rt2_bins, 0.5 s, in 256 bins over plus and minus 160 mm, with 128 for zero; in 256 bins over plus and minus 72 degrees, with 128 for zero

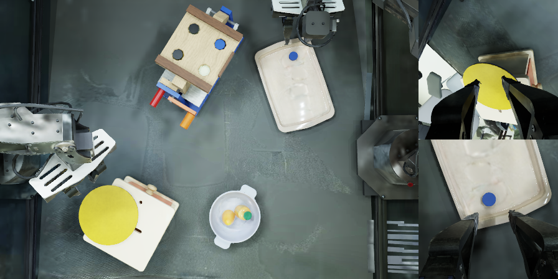R 281 -217 54, -49 0 -87, 0 100 1, 37. L -56 242 171, -38 21 -90, 63 -65 -42, 26. Camera -7 -7 856, 6 0 -100, 0 -100 0

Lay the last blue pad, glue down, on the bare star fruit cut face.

0 128 128 128 128 128 128 104 127 141 112 172 176 168 151
